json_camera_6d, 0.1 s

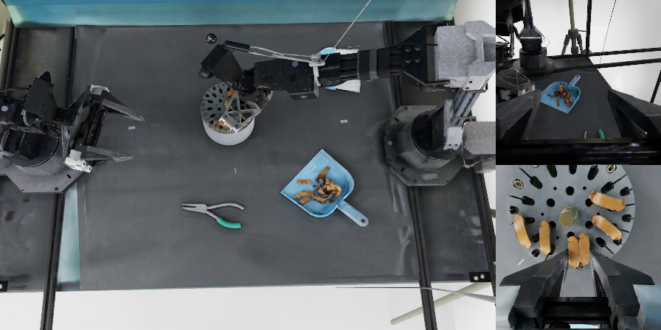R -10 -129 951, -20 15 97, 60 -77 24, 20. L -209 -51 738, 98 19 -2, -19 94 -28, 67. Camera 993, 1 -28 -96
{"right": {"position": [-0.010, -0.129, 0.951], "rotation": [-0.777, -0.626, -0.064, 0.596, -0.765, 0.245], "gripper": 0.020}, "left": {"position": [-0.209, -0.051, 0.738], "rotation": [0.040, -0.280, -0.959, -0.190, 0.940, -0.282], "gripper": 0.067}}

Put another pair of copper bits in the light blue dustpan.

{"right": {"position": [-0.002, -0.129, 0.915], "rotation": [-0.792, -0.607, -0.068, 0.576, -0.779, 0.247], "gripper": 0.000}, "left": {"position": [-0.209, -0.051, 0.738], "rotation": [0.040, -0.280, -0.959, -0.190, 0.940, -0.282], "gripper": 0.067}}
